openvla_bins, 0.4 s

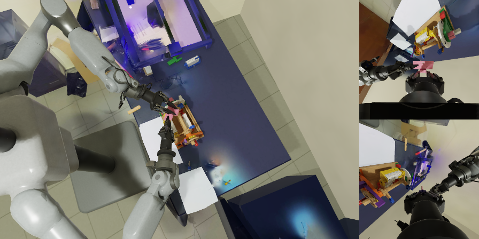R -52 -10 1087, 4 -84 54, -44 -50 -75, 3. L -19 -37 1075, 80 45 39, 27 -86 42, 27. Camera 1344, 0 -25 -97

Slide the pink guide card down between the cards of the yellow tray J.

128 128 128 128 127 128 0 128 128 128 128 130 128 108
